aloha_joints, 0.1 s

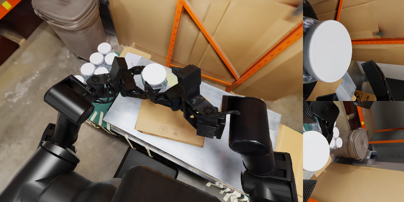R joints -51 -20 39 -129 -89 68 -39, 403 148 458, 48 77 -42, 85 -53 0, 103. L joints 4 27 18 -154 26 72 -36, 420 156 375, 67 -62 -41, -68 -73 1, 92. Camera 158 49 914, 30 15 -94, 45 -89 0
[0.077, 0.463, 0.310, -2.682, 0.460, 1.260, -0.634, 0.89, -0.882, -0.349, 0.673, -2.254, -1.549, 1.182, -0.683, 1.00]

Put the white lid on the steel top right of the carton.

[0.077, 0.463, 0.310, -2.682, 0.460, 1.260, -0.634, 0.50, -0.892, -0.306, 0.741, -2.184, -1.432, 1.149, -0.612, 1.00]
